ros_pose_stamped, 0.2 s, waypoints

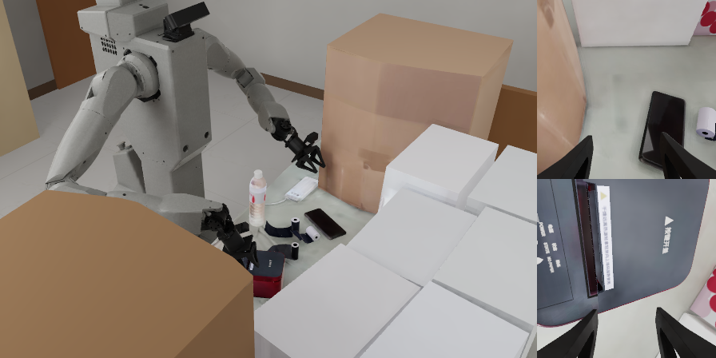R 575 -271 130, 42 21 -88, 79 39 47, 45. L 508 266 183, 88 -9 -46, -10 -99 0, 51. Camera 1328 -1269 1315, -47 68 -56, 82 57 0
right_pose: {position: {x: 0.5752, y: -0.2715, z: 0.1296}, orientation: {x: 0.512, y: 0.825, z: 0.205, w: 0.127}}
right_gripper: {position: 0.0453}
left_pose: {position: {x: 0.5082, y: 0.2659, z: 0.1832}, orientation: {x: 0.852, y: -0.043, z: 0.521, w: 0.029}}
left_gripper: {position: 0.0513}

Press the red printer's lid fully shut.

right_pose: {position: {x: 0.5790, y: -0.2702, z: 0.1323}, orientation: {x: 0.516, y: 0.822, z: 0.203, w: 0.127}}
right_gripper: {position: 0.0460}
left_pose: {position: {x: 0.5081, y: 0.2659, z: 0.1830}, orientation: {x: 0.852, y: -0.044, z: 0.521, w: 0.029}}
left_gripper: {position: 0.0519}
